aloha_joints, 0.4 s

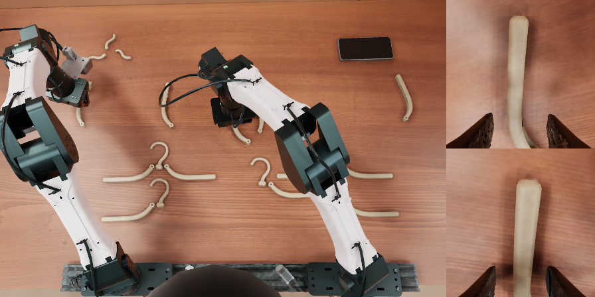R joints 34 141 113 -63 1 25, 390 10 13, 0 -1 -100, 15 -99 1, 38. L joints 21 139 114 -62 2 37, 449 420 29, 6 -2 -100, -27 -96 0, 39. Camera 13 11 930, 31 3 -95, 0 -100 -3
[0.362, 2.424, 1.988, -1.082, 0.036, 0.653, 0.42, 0.602, 2.459, 1.978, -1.092, 0.014, 0.440, 0.41]

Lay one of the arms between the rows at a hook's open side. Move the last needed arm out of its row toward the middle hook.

[0.365, 2.443, 2.016, -1.077, 0.052, 0.663, 0.41, 0.602, 2.459, 1.978, -1.092, 0.014, 0.440, 0.42]
